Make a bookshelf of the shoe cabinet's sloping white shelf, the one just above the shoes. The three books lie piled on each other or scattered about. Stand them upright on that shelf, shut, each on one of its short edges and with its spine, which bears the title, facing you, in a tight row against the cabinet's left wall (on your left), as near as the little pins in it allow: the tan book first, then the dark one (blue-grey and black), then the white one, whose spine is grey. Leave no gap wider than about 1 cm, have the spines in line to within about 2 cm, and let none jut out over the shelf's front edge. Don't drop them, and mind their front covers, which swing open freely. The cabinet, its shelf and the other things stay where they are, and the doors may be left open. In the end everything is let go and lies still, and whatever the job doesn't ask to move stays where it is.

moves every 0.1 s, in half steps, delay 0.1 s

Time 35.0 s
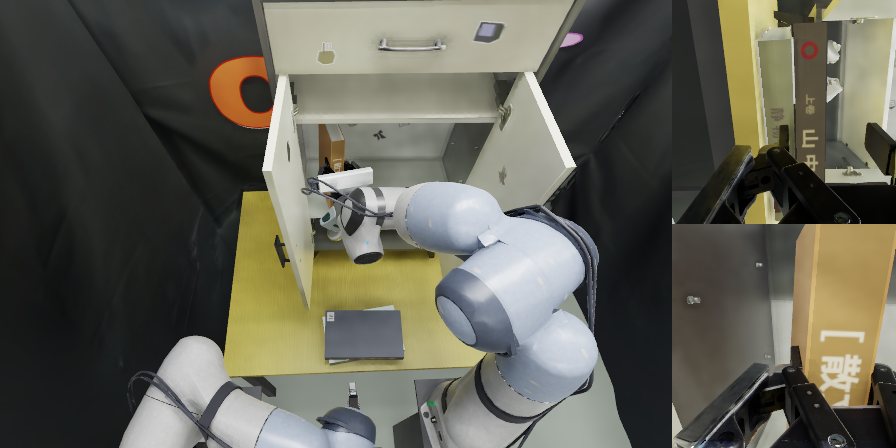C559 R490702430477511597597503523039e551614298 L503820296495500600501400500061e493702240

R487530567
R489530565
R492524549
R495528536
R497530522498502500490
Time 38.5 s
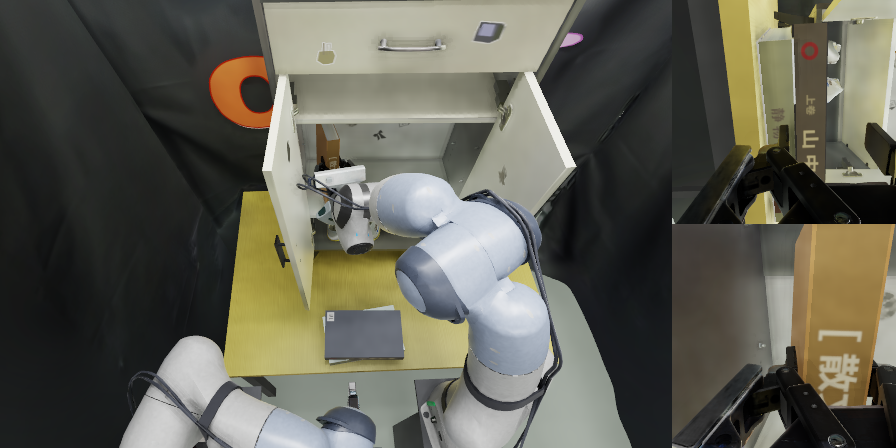C559 R488714441478512597598504522052e542622309 L503820296495500600501400500061e493702240

R503510496
R501508496
R501504496
hold
hold
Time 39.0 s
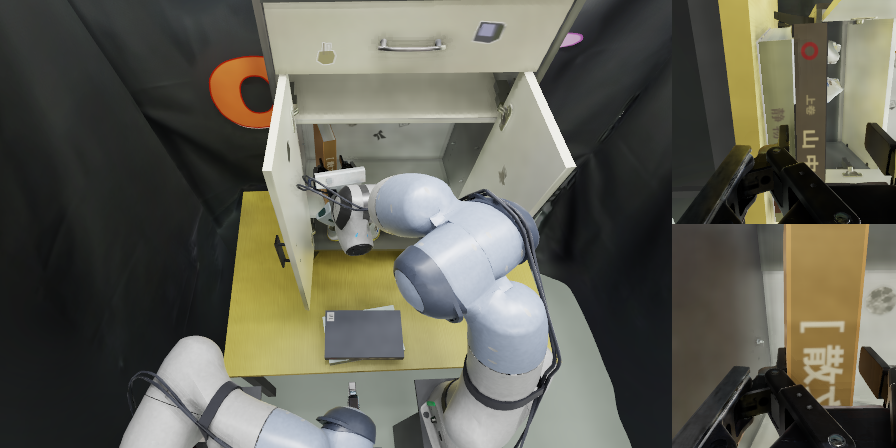C559 R488715441479512597598504521058e542622309 L503820296495500600501400500061e493702240

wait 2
R508494469
R514488441
R521480414
R520474422
R526466411
R531464405500500498500
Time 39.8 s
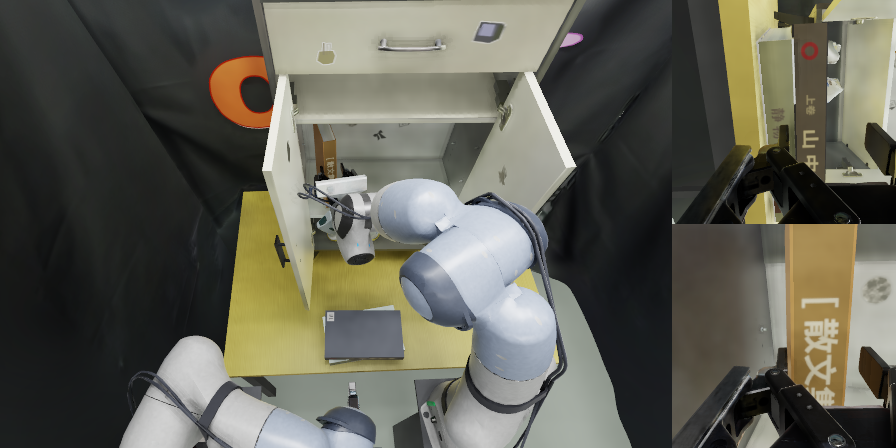C559 R489716433479513597598505521058e543619306 L503820296495500600501400500061e493702240

R534466396
R527468415
R529486415497500496500
R533504416491500495500
R538520410485502494500
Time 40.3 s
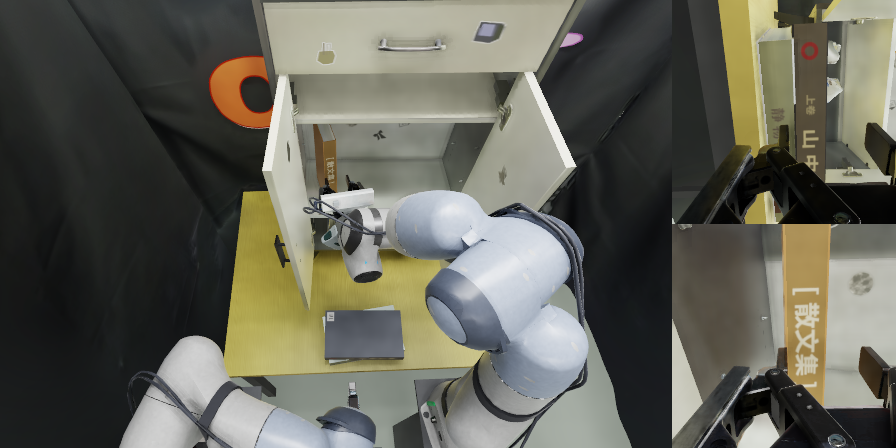C559 R494715418480516597598505520058e550614297 L503820296495500600501400500061e493702240

R539540414478502495500
R538550422474502495500
R537558432471502494500
R526538453479500493500
R527544463479502493500
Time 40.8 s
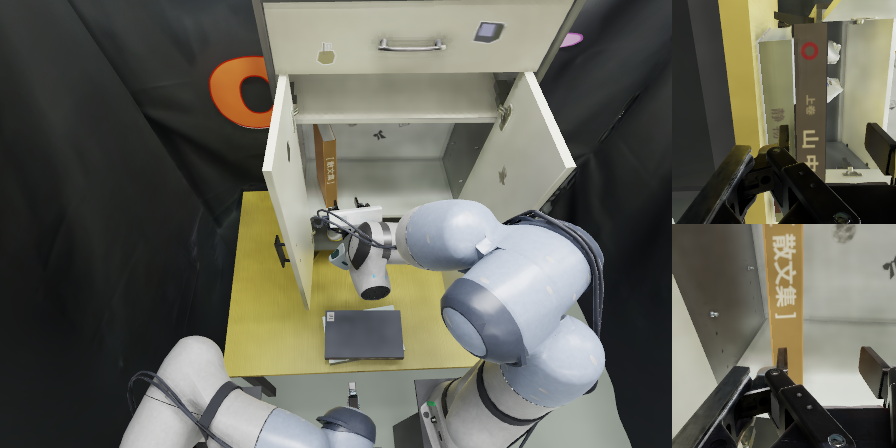C559 R499726407482530594598506517058e553612294 L503820296495500600501400500061e493702240

R532552472475502493500
R538570473471504492500
R533556482477504493500
R532566486475504493510
R530576486473504492510
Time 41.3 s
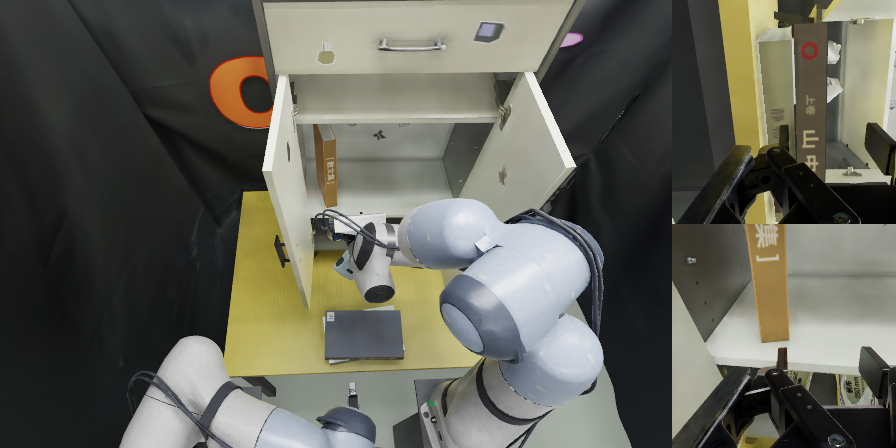C559 R504737401485546588599506513059e553613295 L503820296495500600501400500061e493702240

R532588488467504492509
R523568497475502493500
R522570501475502493506
R521578497472502494507
R523590491467504494507
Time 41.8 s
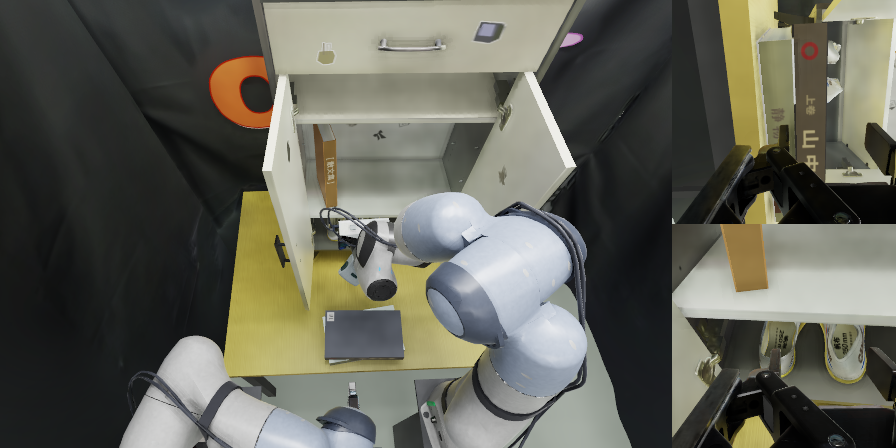C559 R508749397489558580599505510071e550615300 L503820296495500600501400500061e493702240

R519570496474502495500
R519574494472502494507
R520578488471502494507
R523588481466504496506
R518568488474502497500
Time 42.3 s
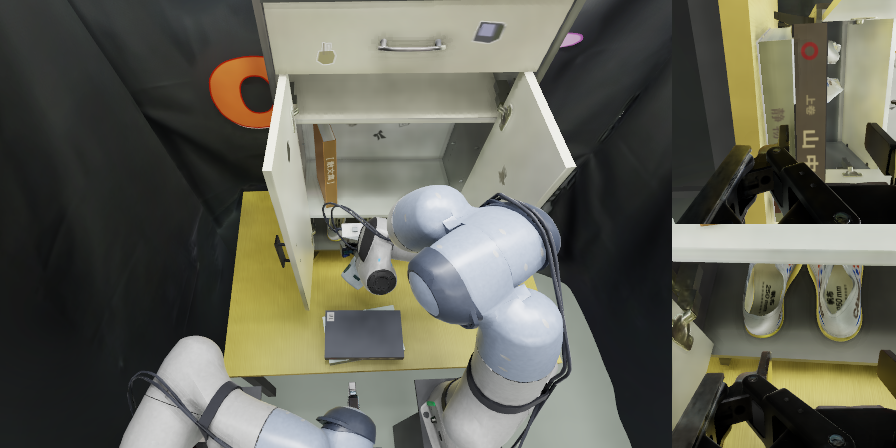C559 R512765393492573568600504507082e545620308 L503820296495500600501400500061e493702240

R515568478472502496506
R511568463470502496507
R507572446466502496507
R510570437464502495500
R515566431462502495500
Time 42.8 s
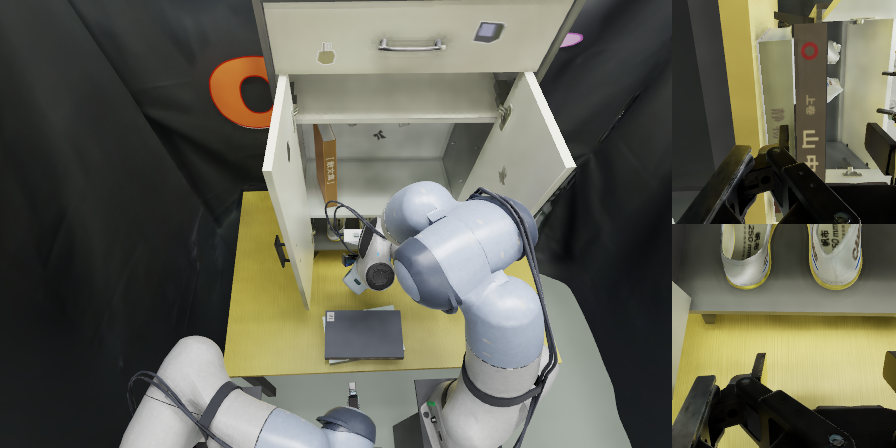C559 R514777384496584554600503503088e541625314 L503820296495500600501400500061e493702240

R517560432462502495500
R517562434464502495500
R514566437468502496500
R510574437468500496500
R506556454476498495500
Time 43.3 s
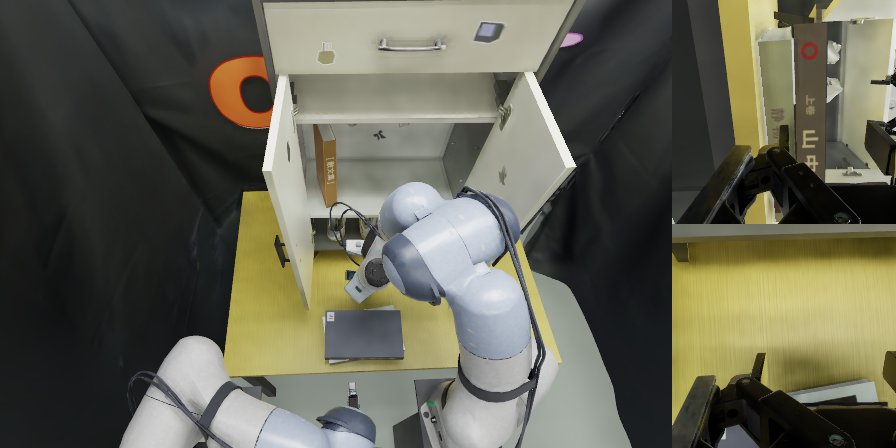C559 R517788371500594535600501498088e538630319 L503820296495500600501400500061e493702240

R504566470482498496500
R501576480488498498500e495554554
R498584484490498499500e504560563
R500574488492498501500
R503570496494498501500
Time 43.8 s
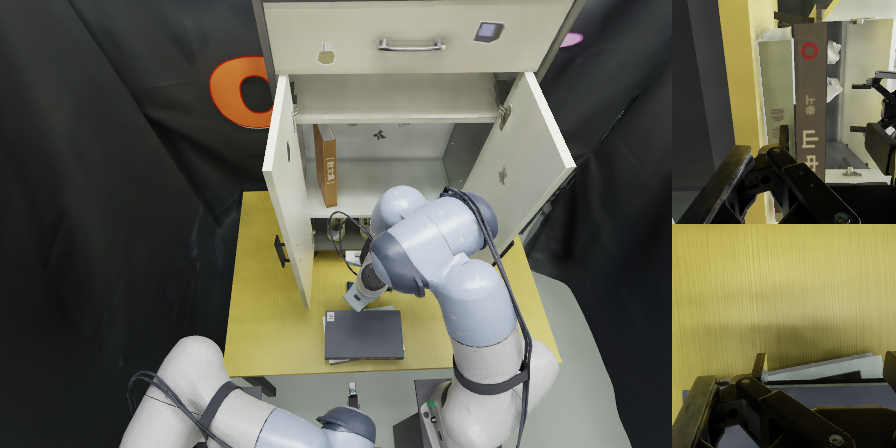C559 R518801365502596527600498498088e535638325 L503820296495500600501400500061e493702240

R502560502
R499550506
R497544506
R495536505
R496530503
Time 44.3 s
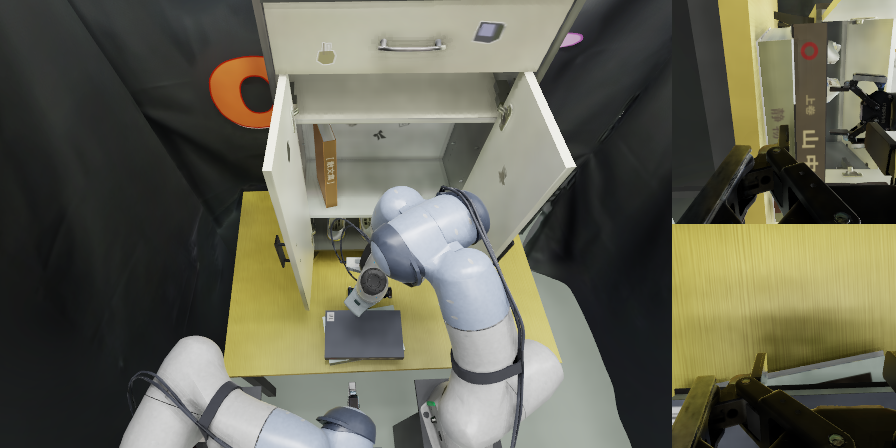C559 R519810365503597526600498498088e536645332 L503820296495500600501400500061e493702240

R496526503
R496524503
R497522504
R497522504
R497518504
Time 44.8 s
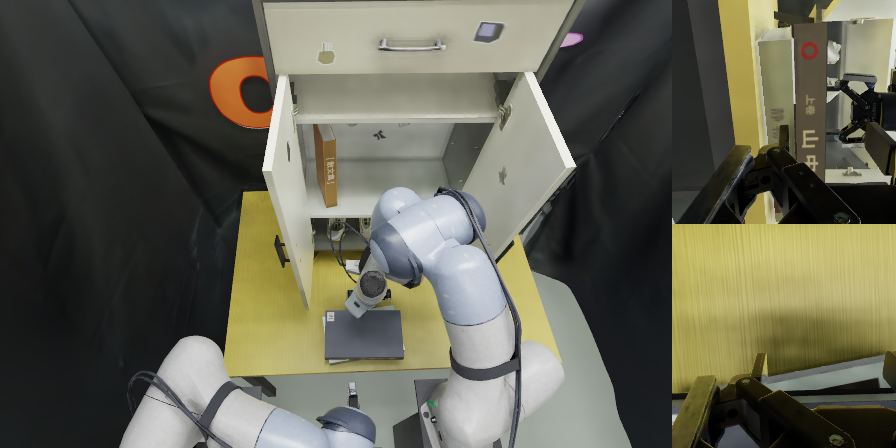C559 R518814365503597526600497498088e536649334 L503820296495500600501400500061e493702240

R497512504
R496508503
R496504503
R496502501
hold
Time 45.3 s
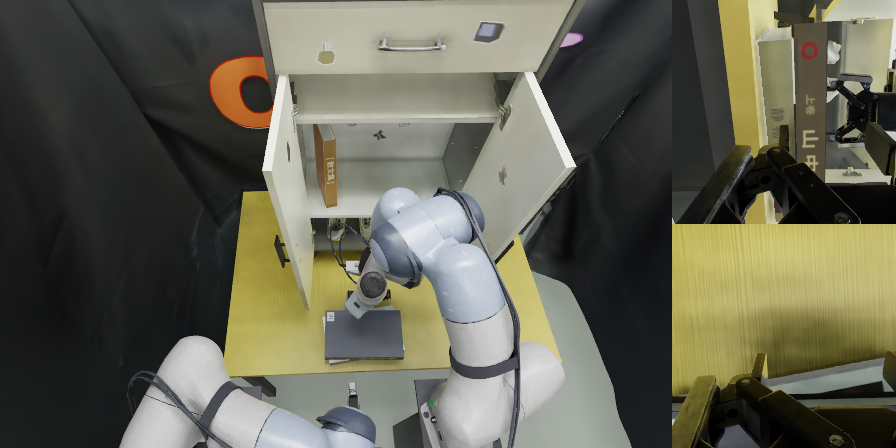C559 R518816365502597526600498499088e536650336 L503820296495500600501400500061e493702240

hold
hold
hold
hold
hold
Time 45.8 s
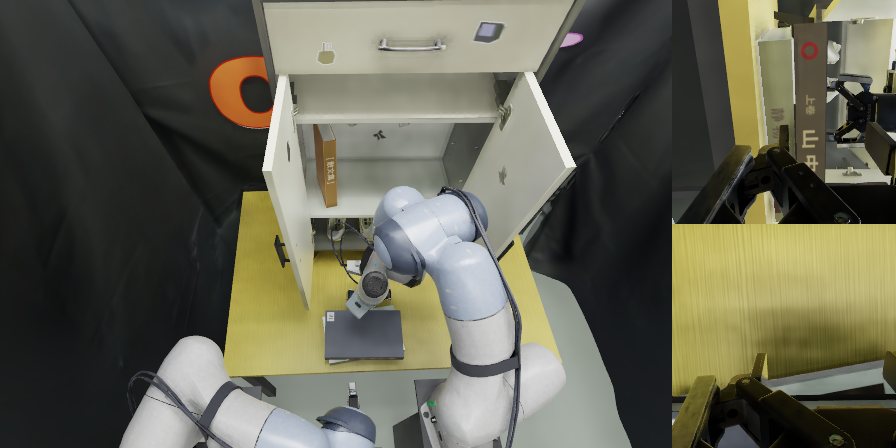C559 R518816365501597526600499499088e537651337 L503820296495500600501400500061e493702240

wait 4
R500516500
R500532500
R499544496
R499550490
R499540476
R501526464
R498512455
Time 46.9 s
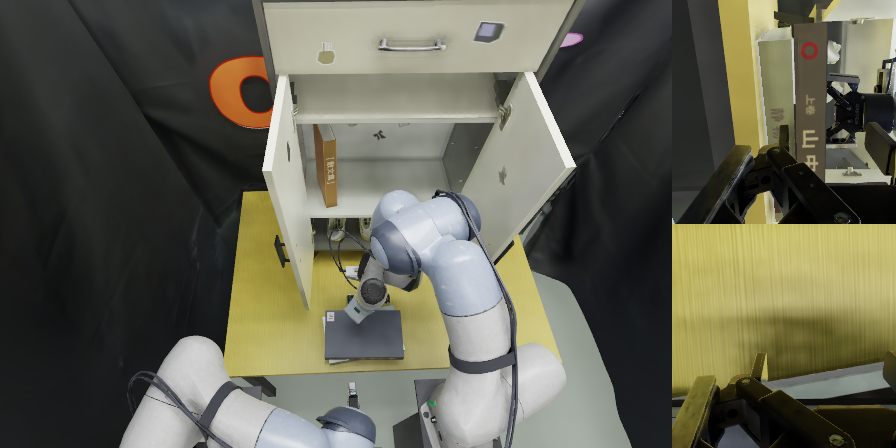C559 R518823363501597526600499500088e536656339 L503820296495500600501400500061e493702240

R494500451
R493492445498498500500
R493490443
R499488449
R498486441498496500500
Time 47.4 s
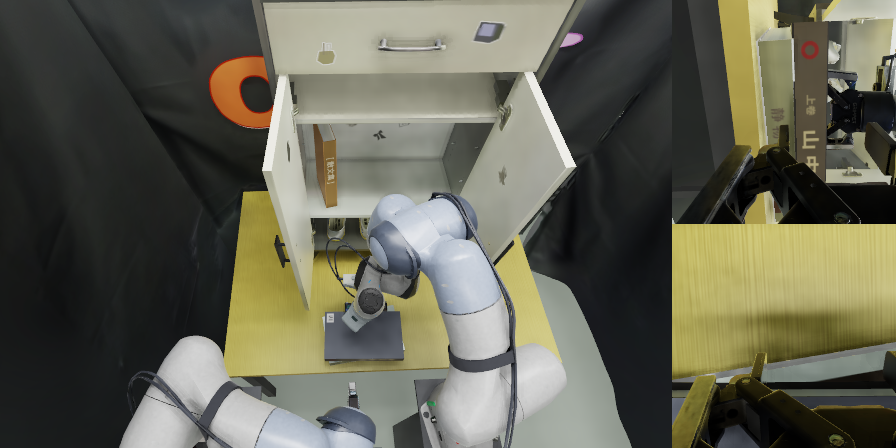C559 R515825358500596527600500500088e536657339 L503820296495500600501400500061e493702240

R496486439
R496486437
R499484443
R503484448496496497500
R504484450
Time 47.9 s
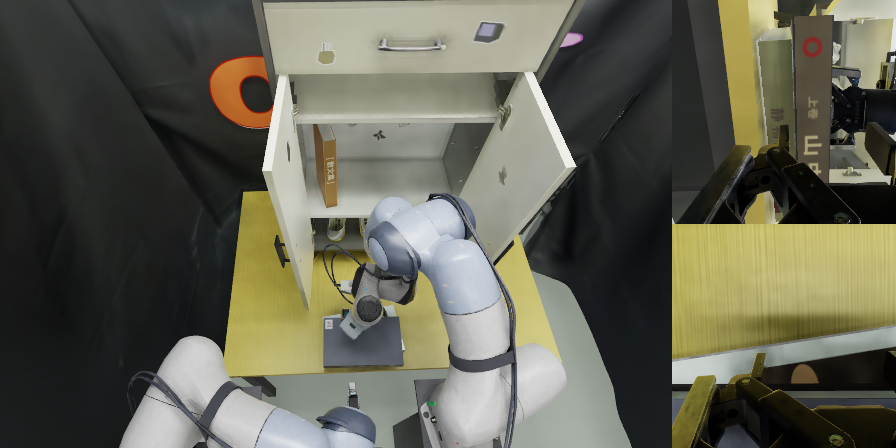C559 R513825353499596527600500502088e535657339 L503820296495500600501400500061e493702240

R504482450
R503482448
R501482448
R503484450e498478488
R505482458e499480490
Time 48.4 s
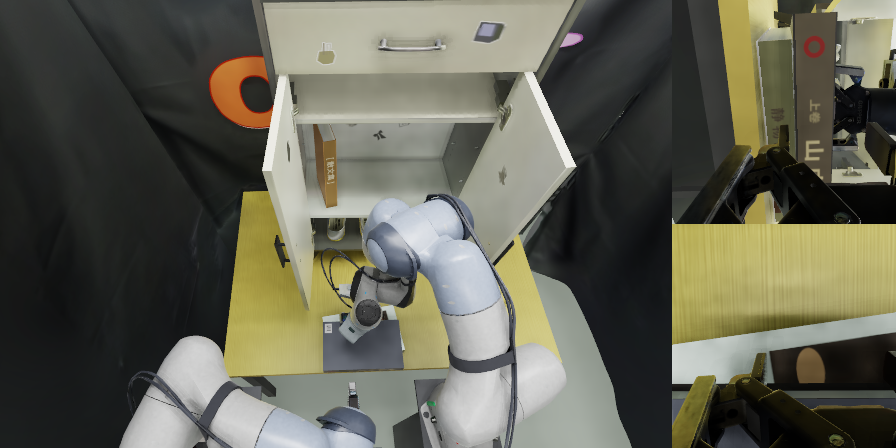C559 R512825350499596527600500503088e534657338 L503820296495500600501400500061e493702240

R509482463
R511482465
R512482469
R512482469
R512484473
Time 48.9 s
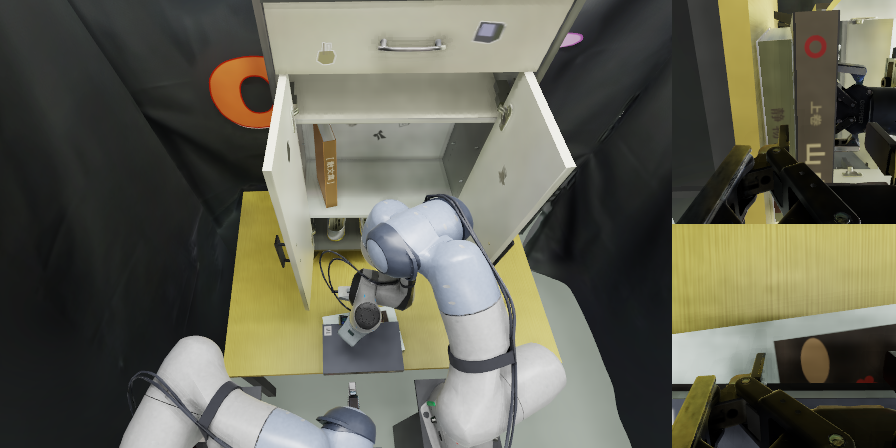C559 R511825347499596526600500504088e534656338 L503820296495500600501400500061e493702240

R510486483
R507488495
R504494503
R501498506
R499502508
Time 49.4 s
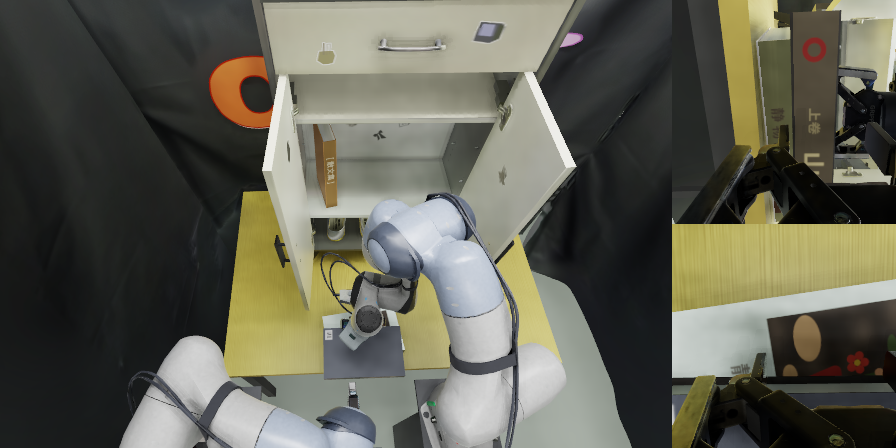C559 R513823344500597525600499503088e535654337 L503820296495500600501400500061e493702240

R499504510
R499504508
R499504508
R499504508
R499504508
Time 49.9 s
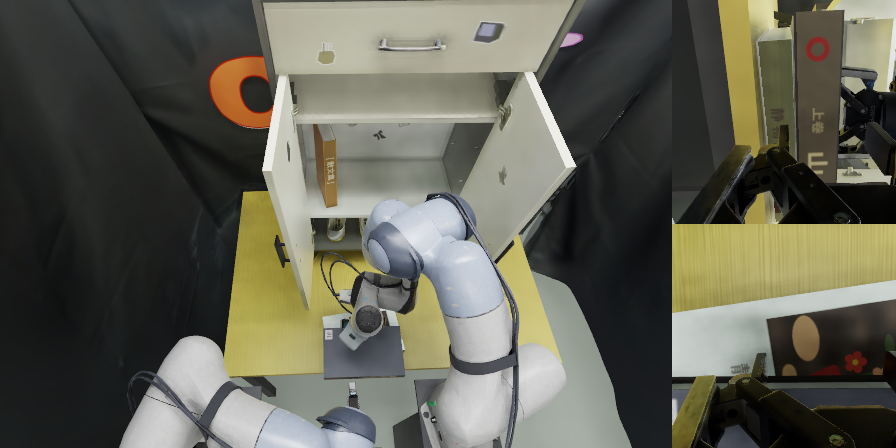C559 R513823344500597525600499503088e535654337 L503820296495500600501400500061e493702240

R499504508 L501502524
R499504508 L500502546500502500500
R499504506 L500502564500504500500
R499504504 L494506574
R500504502 L489508569
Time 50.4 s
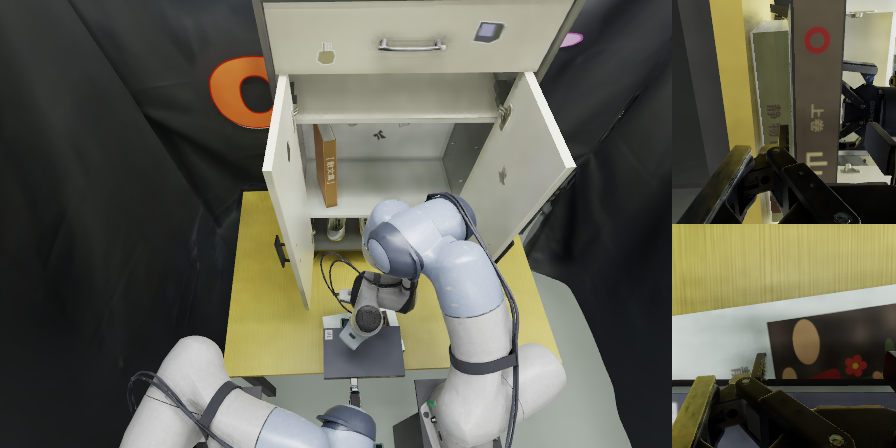C559 R513823345500597526600499503088e535654337 L505819301497498600501400498061e493702241

R498504500 L487508551
R498504498 L489508539
R498504498 L492506531
R501504496 L492506529
R501504496 L492506529496502497500
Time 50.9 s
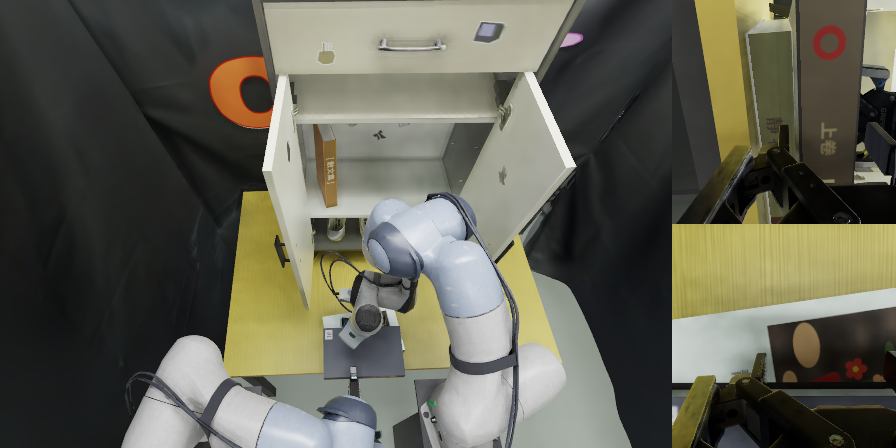C559 R513823345500597526600499503088e535654337 L504820309497498600501400498061e494702245

R501504496 L492506531
R498504498 L492506533
L490506533
L490504527
L491504521
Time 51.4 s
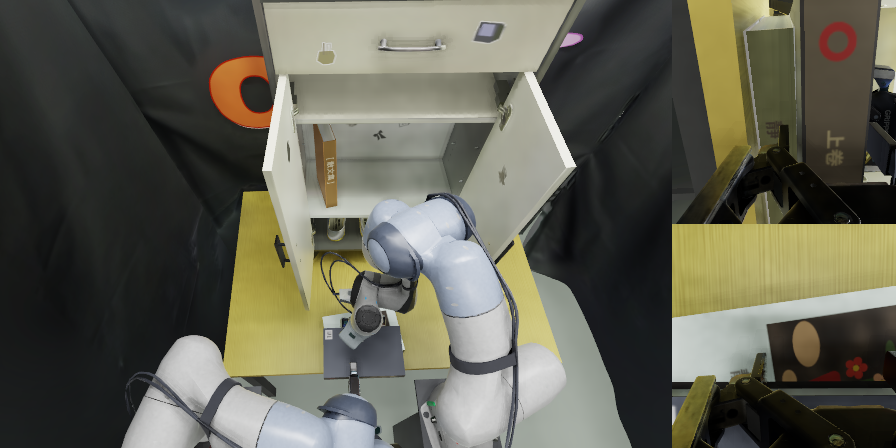C559 R513823345500597526600499503088e534654337 L504820312498498600501400498061e494702246

L492504515
L492504513
L492504511
L492504511
L492502511
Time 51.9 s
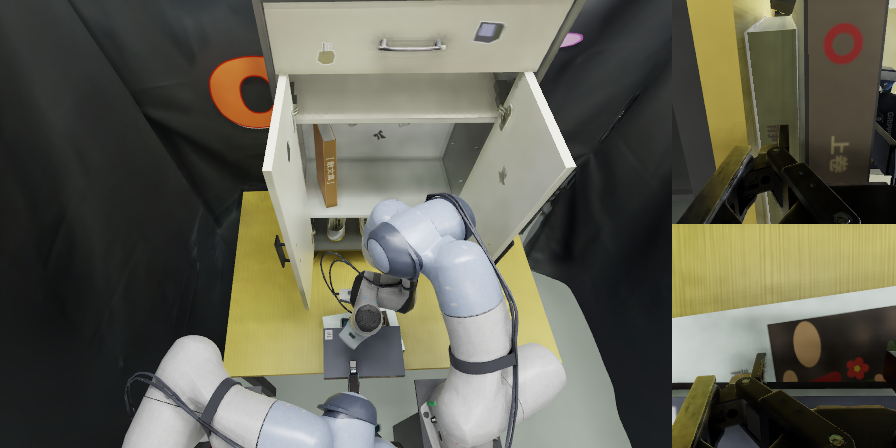C559 R513823345500597526600499503088e534654337 L504820313498499600501400499061e495702247

L495500507
L497498504
L500496500
L502496498
L502496498
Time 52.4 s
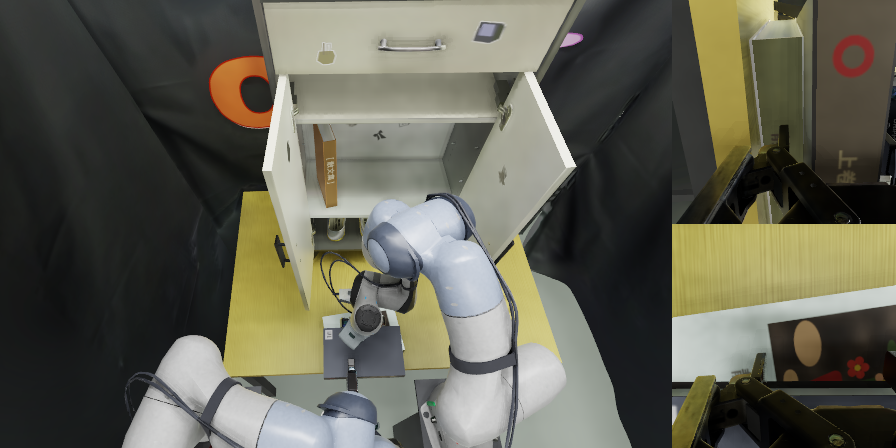C559 R512823345500597525600499503088e534654337 L503821314498500600500400500061e495702247

L502496498
hold
hold
hold
hold
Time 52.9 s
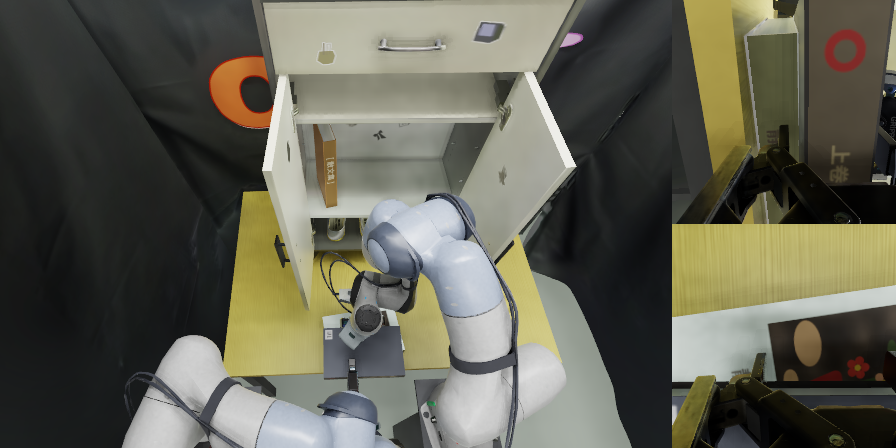C559 R512823345500597525600499503088e535654337 L503820314498500600500400500061e495701247

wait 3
R505470507
R510442513500502500500
R513412522502504502500
R513412522
R516398518506514503500 L500502500500502500460
R517392512508522503500 L500502500500502500460
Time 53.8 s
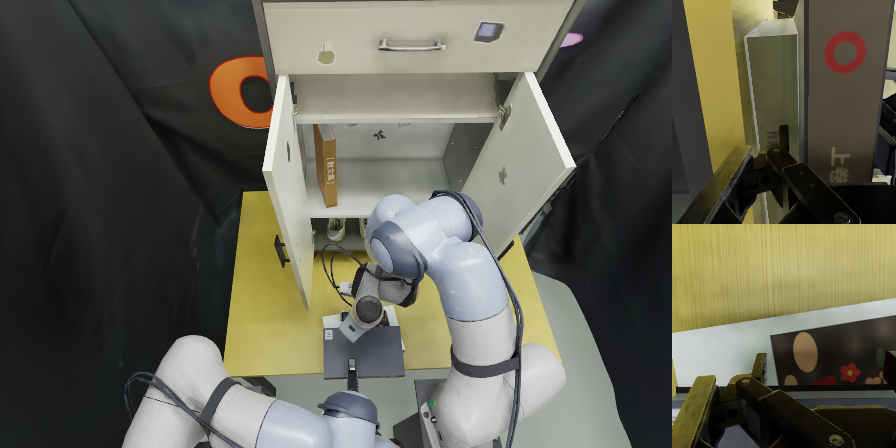C559 R512815349499597524600501500088e536647333 L503820314498500600500400500061e495701247

R519390511508528503500 L500502500500502500460
R517386510509534505500 L498500500502500500460
R519382511509540505500 L498498500502500500460
R519400507507534505500 L498498500502500500460
R519400507509536505500
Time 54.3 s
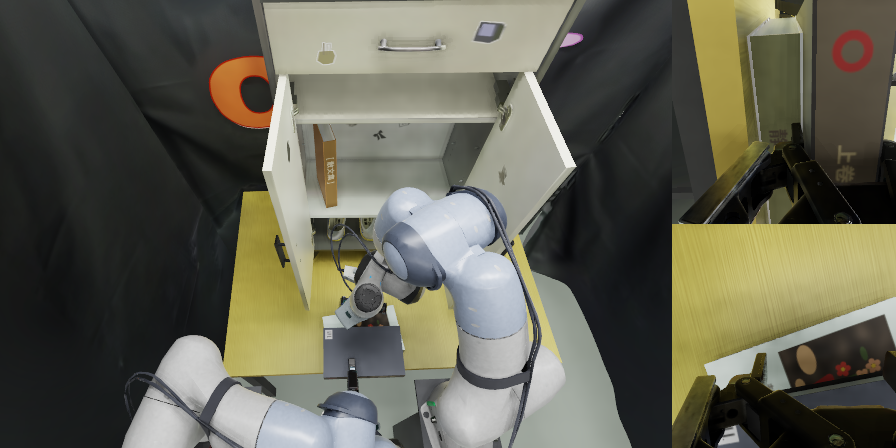C559 R512800352501596527598504481088e540635325 L503820314498501600500400501043e495701247

R522398505509542505500
R520418501508532503500
R520412501507534505500
R522406503507540505500
R522398505509548507500
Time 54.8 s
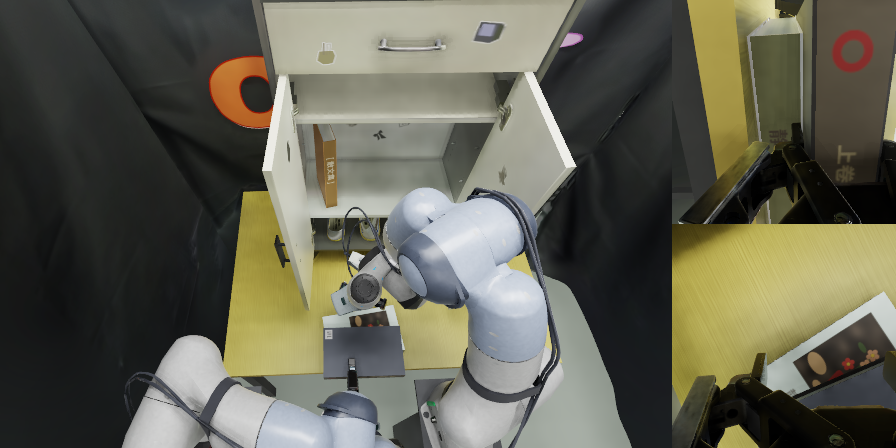C559 R512786355504595530590509458088e544624314 L503820314498500600500400500043e495701247

R524390505509550507500
R528386504511552508500
R534386500511552506500
R537388495512552504500
R536388491512552504500
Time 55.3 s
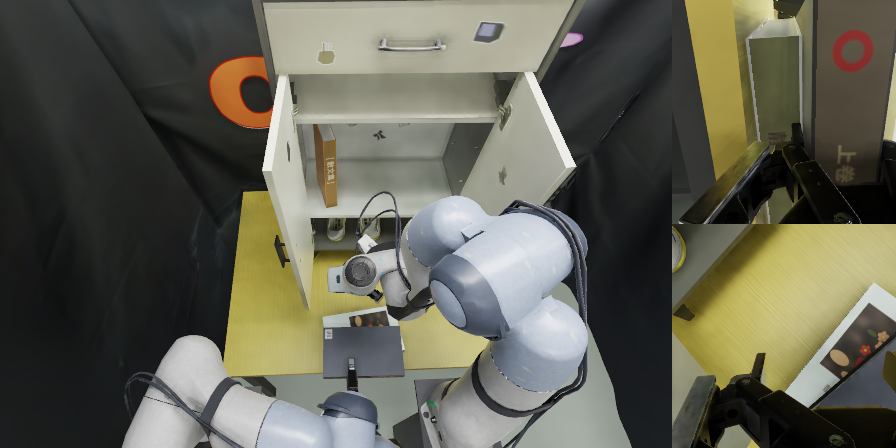C559 R511766360506595531567519429088e554614298 L503820314498500600500400500043e495701247

R536388485510552503500
R539388483509552505500
R537420481508536501500
R539420477506536503500 L490458483
R540418475505542505500 L478414465500500502490
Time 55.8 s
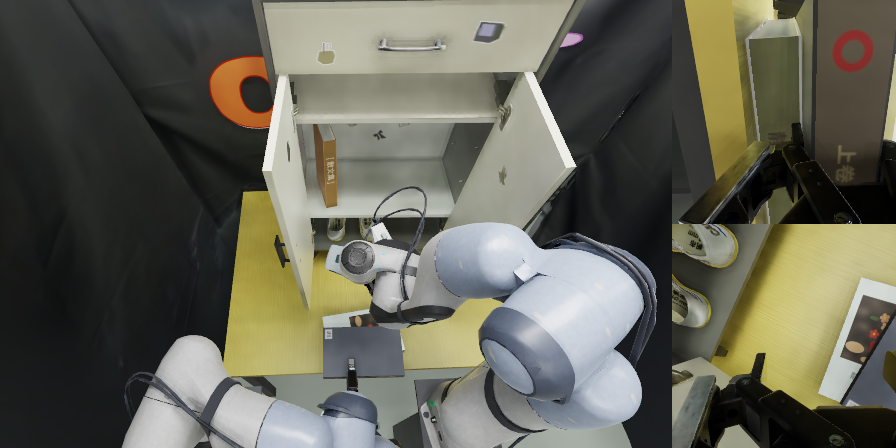C559 R513749360510594533543526413088e564608280 L503820314499499600500400499043e495699247

R542404473505548507500 L479370473501502504490
R542392471507552507500 L485334488501502506490
R538416473507538505500 L492354501
R541416465507540507500 L518348533508506513490
R545416462505544509500 L537350555513510524490
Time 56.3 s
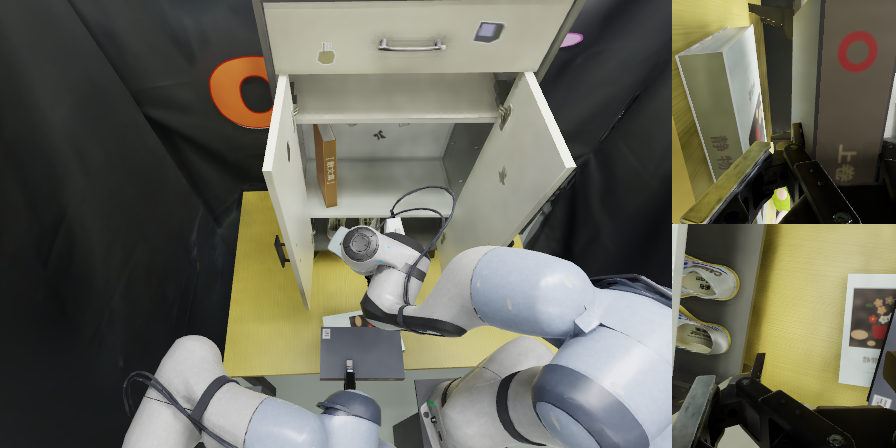C559 R516735359512594531519529406088e574608267 L501805310500499600503400499042e495687246

R550404454505552511500 L560350580520518535490
R543424463505540507500e561528405 L547384569517514526490
R543418461507540509500e564536399 L553386571518516531490
R548414454507544511500 L561388575522518535490
R557404449509552511500 L578380583525522542490
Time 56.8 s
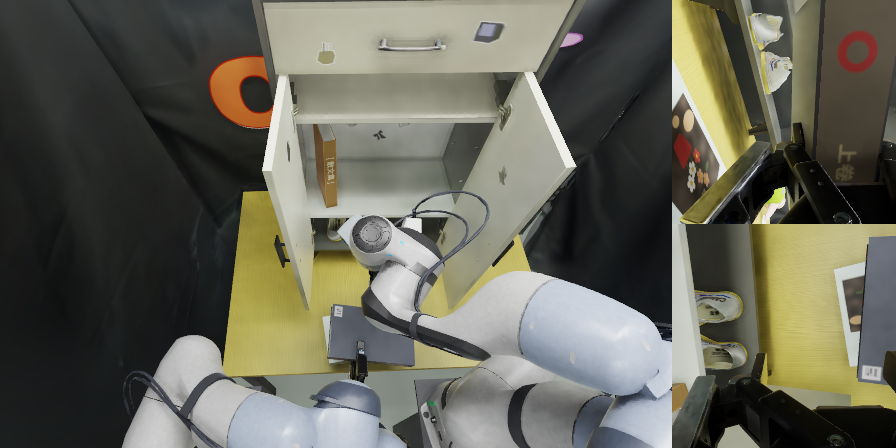C559 R519720354511595529493530405088e585612252 L510786321510490599519403489042e494674248

R566394442508556513500 L583374592529522544490
R568388440510558515500 L585370594529522544490
R574388441512558516500 L579366593528520546490
R578390444512558518500 L575364590526520548490
R581398448512558518500 L563360591524516550490
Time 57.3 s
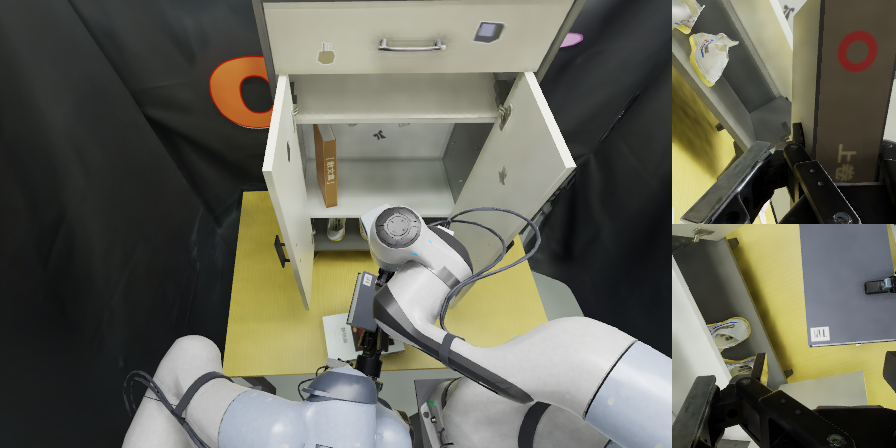C559 R526703344508596527461528413088e597622236 L526770338529479593541415468042e493667252

R583402450512558518500 L553358592522512551490
R580418460510554513500 L532362583518506547490
R575432467509550511500 L515370571513500542490
R570444473509546509500 L504378559511498538490e440382528
R557460479507536505500 L499402538506498529490e447402523
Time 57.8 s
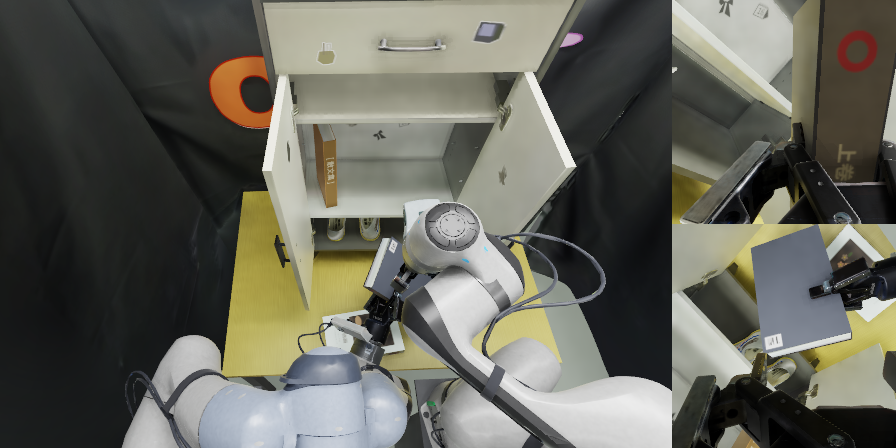C559 R537687337503595530433524430088e603637220 L535749356543479588562437454042e488652257

R559466481505536505500 L487404537505494527490
R563468480505536507500 L475404539505490527490
R569464479505540509500 L467394548504486529490
R563468482505534509500 L470404541503488523490
R567472483507534509500 L465400540501486522490
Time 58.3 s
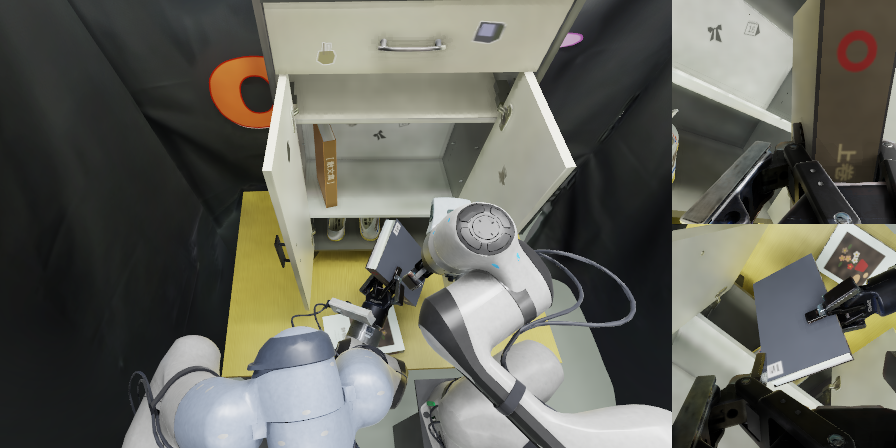C559 R544681335502595532421521442088e602644213 L532738363542483589574450455042e480639261

R571476485507536511500 L461398535501484524490
R576478486506540513500 L455394536501482526490
R570484487507534509500 L462406529499484520490
R576492490507536509500 L462406529497484522490
R582500493509538509500 L462406531495482524461e371410548
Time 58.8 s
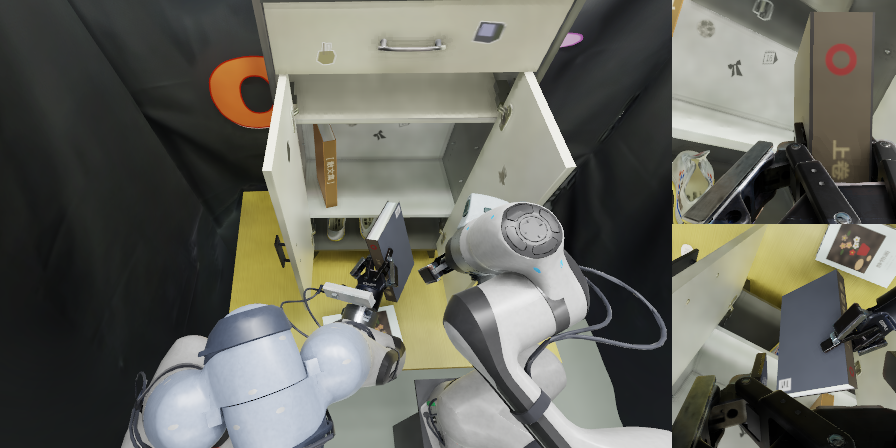C559 R551677334498594534413515454088e600651207 L526726369536487593584460462039e469627265

R592506494509542511500 L459394539497480526462e358414552
R579508494507534507500 L468410532495484520462
R589510496509536507500 L477430525495490509490
R593510500511538508500 L488452515496494503490
R598512503511540508500 L497468508
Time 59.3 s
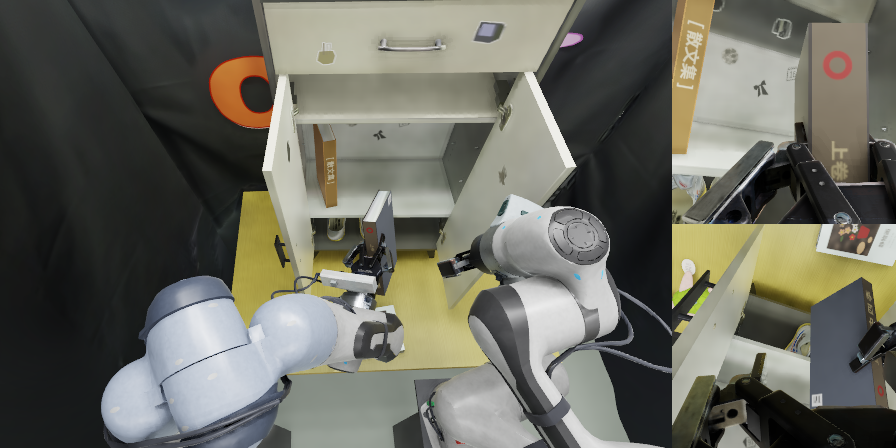C559 R561677335493593537405506468088e596657202 L519716374527493596591470472038e455617271

R581510500510534503500 L503474506
R572510501510532501500 L507476507
R564508500510530499500 L507474507
R564508502510528499500 L507476507
R560510502508526499500 L505480505
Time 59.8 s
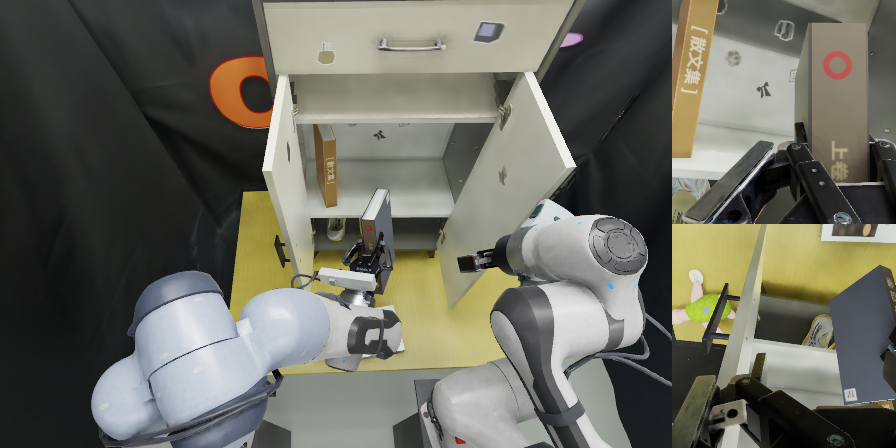C559 R570677336491591540402499481088e591662198 L519714374527494596592471472038e452616272

R557510499508524499500 L506488503
R553508499506524497500 L506496499
R553508497506524497500e456526482 L506502499
R551508497506524497500e454524482 L504506499
R551508497507522495500 L502506500
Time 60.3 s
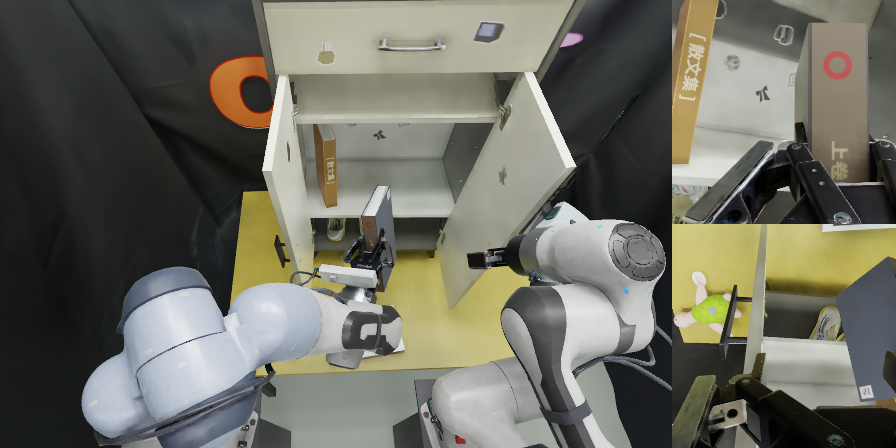C559 R575678337490590543401495487088e589664197 L519712374527494596592470473038e449614273

R543508496505520495500 L502504502
R535508494505516495500 L500504502
R529506494503512492500 L500504502
R527506493503512492500 L500504502
R525506491503512492500 L500504502
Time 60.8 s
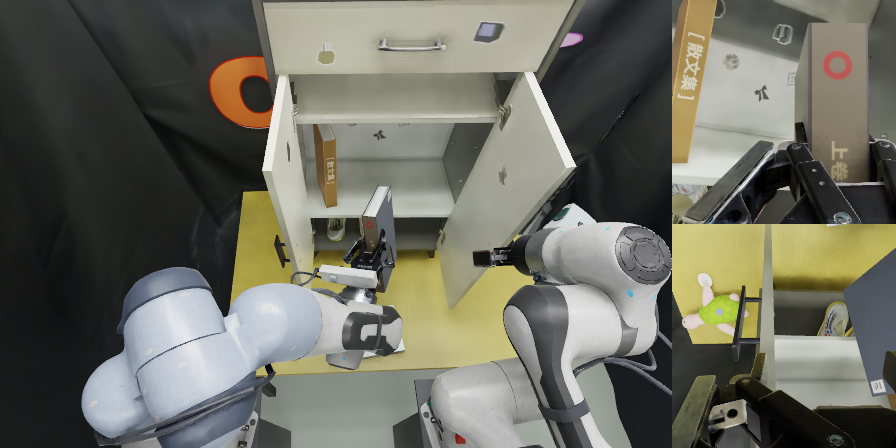C559 R577678337491589544401494491088e585664196 L519712374527494596592470473038e449615273

R525506491503512492500 L500504502
R525506493503510492500
R519504492503508494500
R511502495503506496500
R503500496
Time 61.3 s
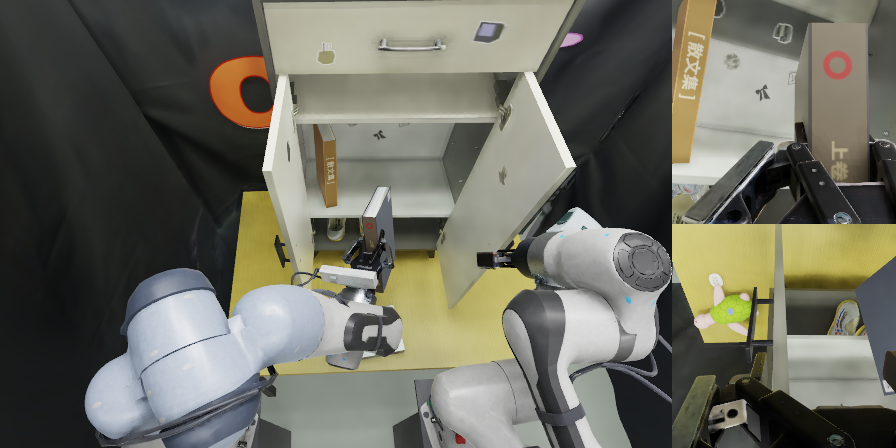C559 R581679336495589546400497495088e584666195 L519713374527494596592472472038e450615273

hold
hold
hold
hold
hold
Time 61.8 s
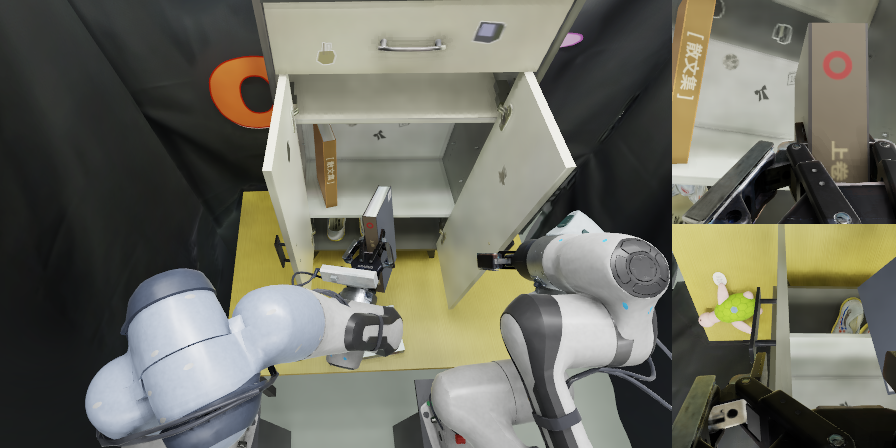C559 R581679336496588547400498496088e583668194 L520712375527494596592471472038e450615273

hold
L493482507503496504490
L488464513507490509490
L484448518511484511490
L481438522510480515490
L477432519508476515490
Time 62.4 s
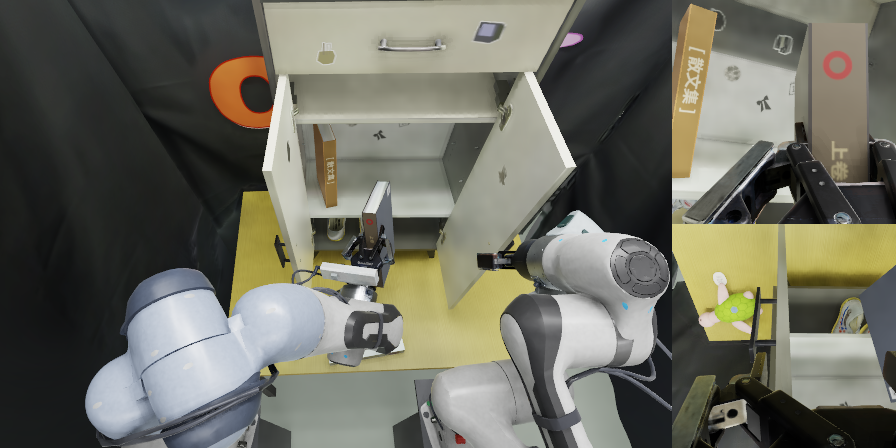C559 R581679336496588547400498496088e583668194 L519708377524489596593475474038e450615273

L474432517506474517490
L472430514506474517490
L472432514506474517490
L470432514504474515490
L472434514504474515490
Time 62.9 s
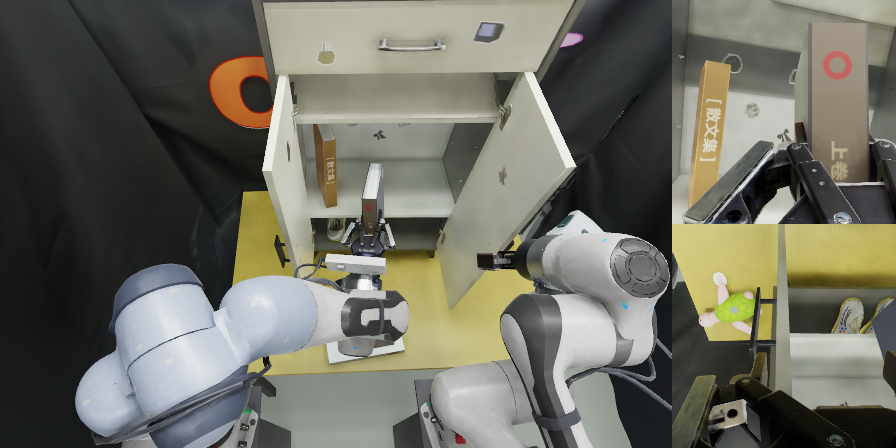C559 R581679336496588547400498496088e583668194 L516696382513483598598485484038e446613274

L472434514504476517490
L474434513504476517490
L474436513504476517490
L474436513504474517490
L481454508500480512490
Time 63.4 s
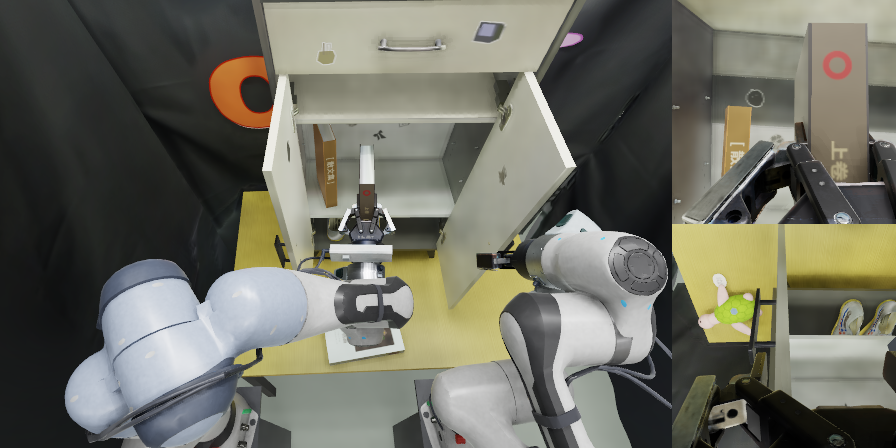C559 R580679336496589546400498496088e583667195 L512686386504478597600492494038e443612275

L488470500499486508490
L493486495495492505490
L493492493495492505490
L495494493495494505490
L495494493495494505490
